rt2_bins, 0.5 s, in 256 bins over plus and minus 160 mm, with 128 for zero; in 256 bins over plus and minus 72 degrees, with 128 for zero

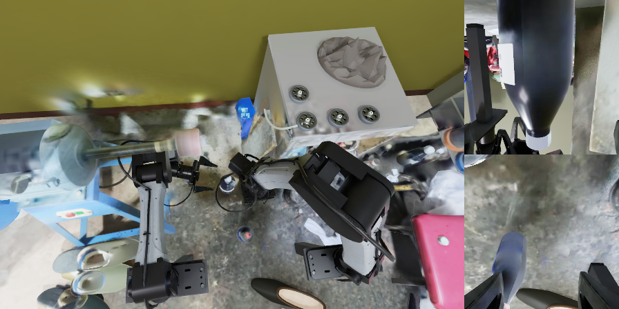R 214 -43 237, -11 -7 -99, 10 -99 6, 54. L 317 113 135, -24 -95 -22, 97 -24 -1, 97. Camera 121 80 1006, 31 -6 -95, -10 -99 3

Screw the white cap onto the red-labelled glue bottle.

0 103 92 131 129 132 135 103 129 129 129 129 127 127 0
